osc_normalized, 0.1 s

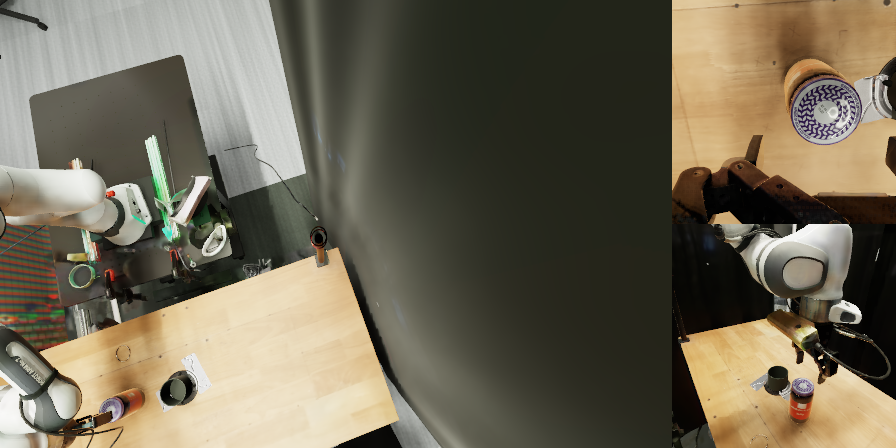R 575 -83 187, 2 1 -100, 1 100 1, 87. Camera 492 629 1258, -23 7 -97, 28 96 0

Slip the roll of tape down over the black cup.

[0.006, 0.002, -0.003, 0.000, 0.000, 0.000, -1.00]
